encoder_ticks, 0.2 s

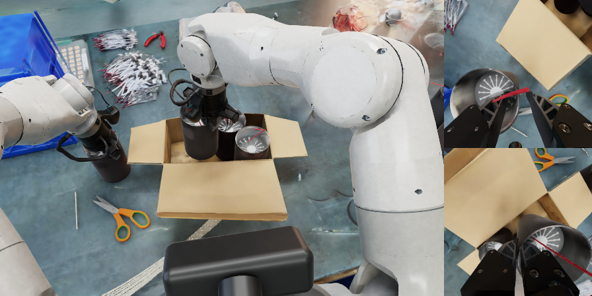R joints -142 92 123 -68 56 -12 64, 490 -23 244, 1 0 -100, 68 73 1, 2. L joints -31 -63 72 -74 -97 31 -35, 519 263 137, 12 -13 -99, -75 -66 0, 32. Camera -4 21 849, 57 -8 -82, -14 -99 0
428,3090,3452,1280,2688,1914,2781,2,1693,1327,2871,1210,942,2401,1652,32

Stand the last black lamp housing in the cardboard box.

414,3092,3445,1269,2679,1920,2760,0,1705,1326,2868,1214,939,2397,1658,32
